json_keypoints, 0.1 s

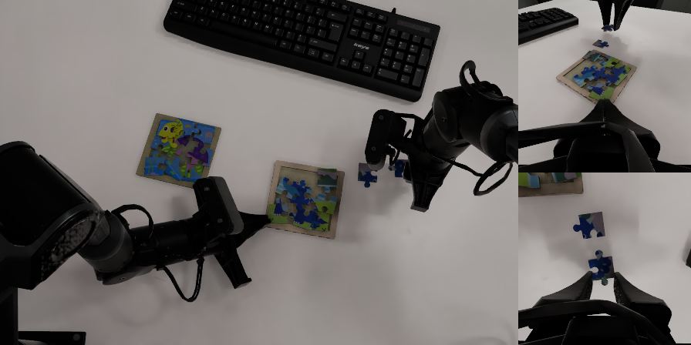R 304 -227 31, 4 2 -100, 97 -24 3, 29. L 219 4 15, 35 -77 -53, -91 -42 0, 0. Camera 7 -9 852, 33 2 -94, 3 -100 -1
{"right": {"points": [299.8, -228.9, 150.5, 280.4, -221.0, 29.8, 328.2, -232.8, 31.4]}, "left": {"points": [176.5, 97.1, 78.4, 209.8, 0.3, 15.0, 228.0, 8.6, 15.0]}}

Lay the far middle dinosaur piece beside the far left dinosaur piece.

{"right": {"points": [295.6, -237.4, 132.2, 275.1, -228.3, 11.9, 321.0, -240.5, 12.6]}, "left": {"points": [176.6, 97.2, 78.0, 208.9, 2.1, 11.6, 227.0, 10.5, 11.4]}}
